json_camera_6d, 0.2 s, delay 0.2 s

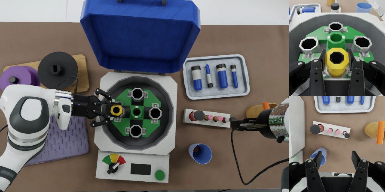R 316 88 580, -2 15 99, 100 -6 3, 67. L -101 54 690, 87 15 47, -8 98 -17, 43. Camera 851, 2 -16 -99
{"right": {"position": [0.316, 0.088, 0.580], "rotation": [-0.068, -0.986, 0.152, 0.998, -0.064, 0.027], "gripper": 0.067}, "left": {"position": [-0.101, 0.054, 0.690], "rotation": [0.488, -0.107, -0.866, -0.080, 0.983, -0.167], "gripper": 0.043}}

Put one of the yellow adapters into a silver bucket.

{"right": {"position": [0.316, 0.088, 0.580], "rotation": [-0.067, -0.986, 0.152, 0.998, -0.064, 0.027], "gripper": 0.066}, "left": {"position": [-0.101, 0.056, 0.711], "rotation": [0.500, -0.107, -0.859, -0.068, 0.984, -0.163], "gripper": 0.003}}
